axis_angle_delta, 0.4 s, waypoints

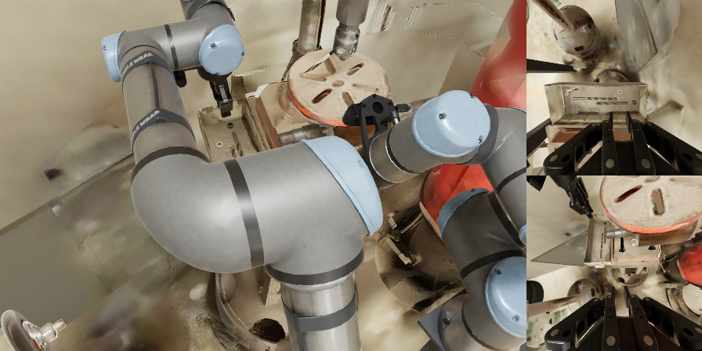R 308 -110 221, 43 8 -90, -24 -95 -20, 21. L 655 -56 141, -2 -7 -100, 97 -24 0, 29. Camera -23 254 907, 50 -31 -81, -52 -85 0

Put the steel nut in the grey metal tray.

right position: 0.0 0.0 0.0; rotation: 0.15 -0.98 -0.16 0.1
left position: -0.2 -0.3 0.9; rotation: 0.07 -0.99 0.11 0.3; gripper: 2.8
